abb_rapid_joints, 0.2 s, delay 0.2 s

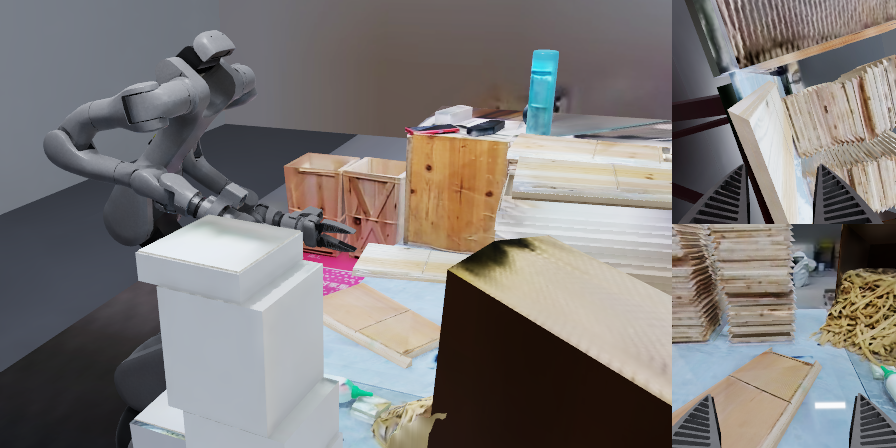R joints -127 3 7 -163 6 -17 6, 340 -250 193, 93 2 -36, 1 -100 -2, 119. L joints 106 -4 -13 -109 -72 9 -38, 331 253 40, 99 -11 -8, 4 -29 96, 60. Camera 980 -1668 833, -32 88 -34, 94 34 0
T_ROB_R: MoveAbsJ [-127.2,2.6,7.4,-162.5,5.6,-16.8,5.8], vmax, fine, tool0;
T_ROB_R: g_MoveTo 118.7;
T_ROB_L: MoveAbsJ [106.4,-4.3,-12.8,-108.7,-71.9,8.5,-38.2], vmax, fine, tool0;
T_ROB_L: g_MoveTo 60.2;

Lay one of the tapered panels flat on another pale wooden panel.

T_ROB_L: MoveAbsJ [101.9,-4.1,-12.9,-100.7,-76.4,11.3,-42.5], vmax, fine, tool0;
T_ROB_L: g_MoveTo 59.5;
